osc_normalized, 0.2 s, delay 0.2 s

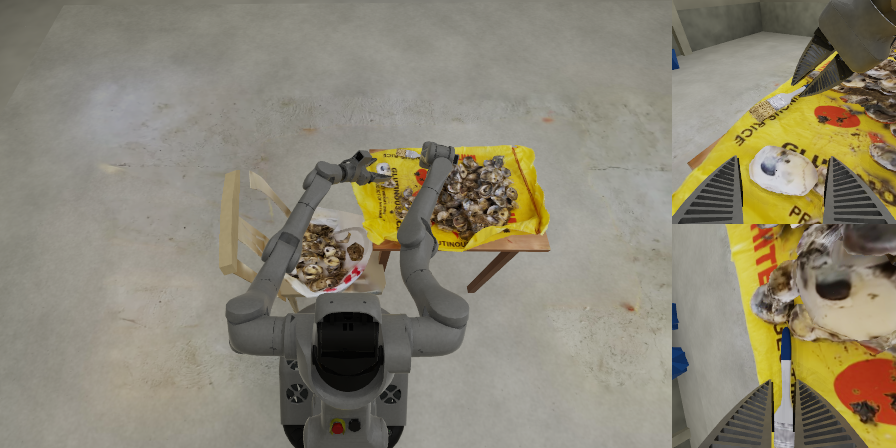R 816 -340 45, 61 -6 -79, -77 17 -61, 22. L 738 -154 59, 47 -69 -55, -84 -54 -3, 91. Camera -153 11 1285, 46 1 -89, 1 -100 -1

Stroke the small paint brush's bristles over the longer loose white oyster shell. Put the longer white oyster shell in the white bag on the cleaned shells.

[0.009, 0.003, -0.022, 0.000, 0.000, 0.000, 0.64, 0.004, -0.009, -0.034, 0.000, 0.000, 0.000, -0.52]
